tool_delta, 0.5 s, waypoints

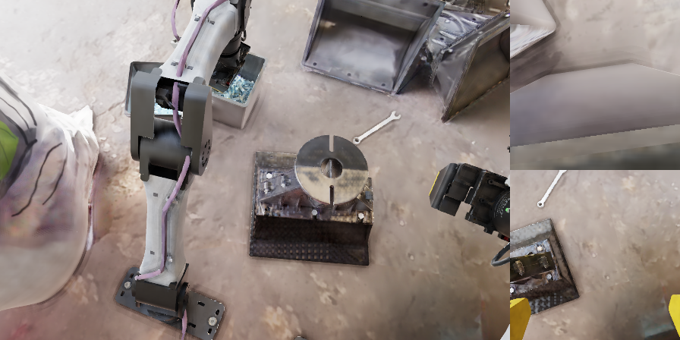R 322 485 150, 18 89 42, 93 -1 -38, 94. L -47 702 482, -8 99 8, 46 -4 89, 11. Camera 785, 3 93 37, 100 -3 0

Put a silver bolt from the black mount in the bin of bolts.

L498502492497498501511
